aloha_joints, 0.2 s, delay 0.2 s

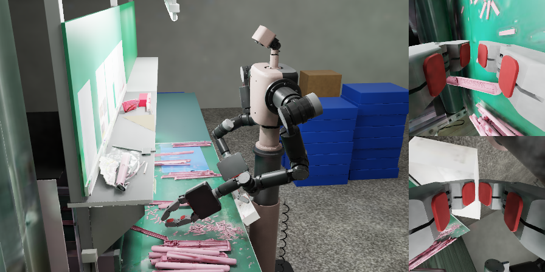R joints -97 106 -143 85 30 -72 -32, 108 88 15, -33 69 -65, -87 4 48, 9. L joints -66 -105 110 -85 80 17 29, 547 276 50, 86 -9 -51, -49 14 -86, 21. Camera 533 1834 1027, -10 -93 -34, -99 11 0
[-1.160, -1.839, 1.924, -1.475, 1.389, 0.303, 0.514, 0.20, -1.698, 1.844, -2.491, 1.477, 0.532, -1.256, -0.565, 0.09]

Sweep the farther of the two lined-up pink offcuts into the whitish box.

[-1.175, -1.894, 1.793, -1.393, 1.635, 0.179, 0.335, 0.21, -1.698, 1.844, -2.491, 1.477, 0.532, -1.256, -0.565, 0.08]
